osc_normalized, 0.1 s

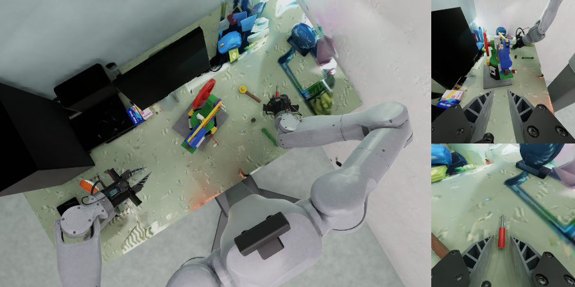R 332 -353 11, 60 -37 -71, -53 -85 1, 26. L 313 232 248, 17 -80 -58, -98 -21 1, 22. Camera 247 5 1154, 4 -2 -100, -50 -87 0

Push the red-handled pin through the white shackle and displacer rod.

[0.000, 0.000, 0.000, 0.000, 0.000, 0.000, 0.35, 0.000, 0.000, 0.000, 0.000, 0.000, 0.000, 0.47]
